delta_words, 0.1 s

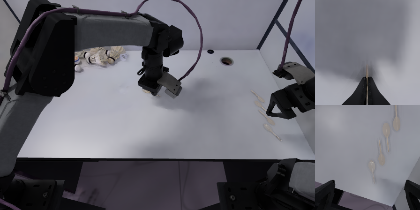R 340 384 257, -8 98 19, 94 1 34, 89. L -16 482 391, 0 100 1, -44 0 -90, 1. Camera 495, -1 82 57, 100 1 0

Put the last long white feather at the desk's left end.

R left 10 up 31 away 17 tipaway 6 cw 4 tipleft 2 open 1 L left 3 up 7 near 3 tipnear 1 close 1
